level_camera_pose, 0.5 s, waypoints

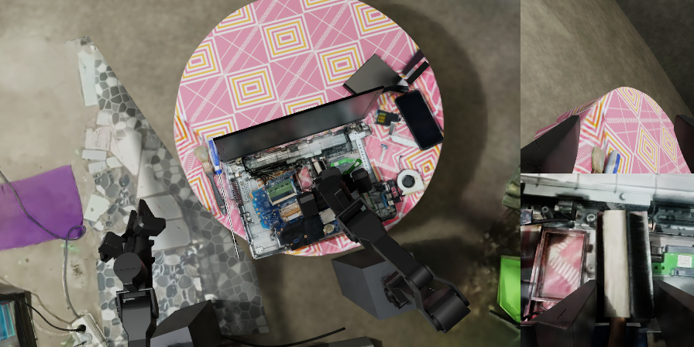R 166 1465 150, -23 81 55, 92 0 39, 27. L -284 1313 66, -12 38 92, 50 -78 39, 54. Camera 1511, 0 99 11, 100 0 0
R541866287477581555592500539027 L429828267488538592550422539054

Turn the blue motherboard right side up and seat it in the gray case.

R541868287477581554592499539000 L429828266488538592551423539054
